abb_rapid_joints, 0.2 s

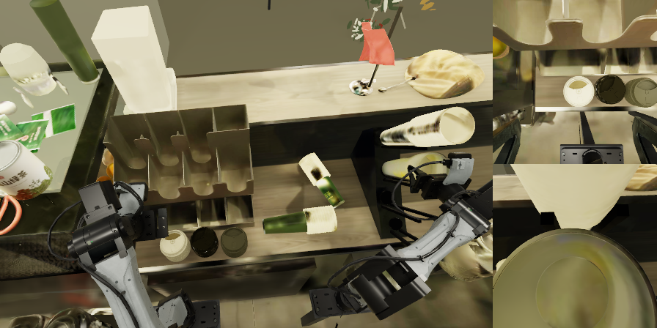R joints -64 73 67 -27 -57 -29, 273 -485 321, 95 -3 -30, -4 -100 -1, 90. L joints 22 62 92 -92 9 19, 189 298 325, 49 2 -87, 1 -100 -2, 98. Camera -101 48 962, 57 -3 -82, -9 -100 -2
T_ROB_R: MoveAbsJ [-64.1,73.3,66.7,-27.4,-57.2,-29.0], vmax, fine, tool0;
T_ROB_R: g_MoveTo 89.9;
T_ROB_L: MoveAbsJ [22.0,62.2,92.0,-91.7,9.5,19.5], vmax, fine, tool0;
T_ROB_L: g_MoveTo 98.2;

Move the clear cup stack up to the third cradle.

T_ROB_R: MoveAbsJ [-64.1,74.1,65.9,-27.5,-56.3,-30.1], vmax, fine, tool0;
T_ROB_R: g_MoveTo 66.8;
